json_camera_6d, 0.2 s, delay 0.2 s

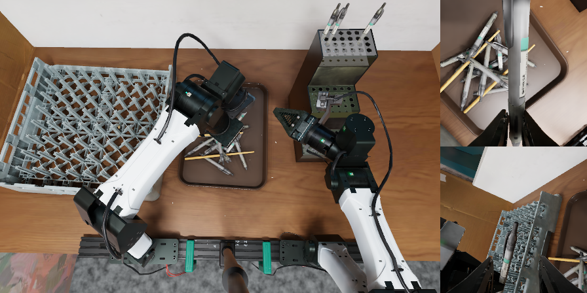R 148 -81 675, -74 -55 38, 42 6 90, 32. L 20 -40 702, 28 16 95, 73 61 -32, 10. Camera 906, -1 -34 -94
{"right": {"position": [0.148, -0.081, 0.675], "rotation": [0.523, -0.830, -0.191, 0.422, 0.058, 0.905], "gripper": 0.032}, "left": {"position": [0.020, -0.040, 0.702], "rotation": [0.623, -0.780, -0.053, 0.731, 0.605, -0.316], "gripper": 0.010}}

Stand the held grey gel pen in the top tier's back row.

{"right": {"position": [0.100, -0.075, 0.703], "rotation": [0.556, -0.831, 0.029, 0.275, 0.216, 0.937], "gripper": 0.032}, "left": {"position": [0.020, -0.040, 0.702], "rotation": [0.622, -0.781, -0.052, 0.732, 0.604, -0.314], "gripper": 0.000}}
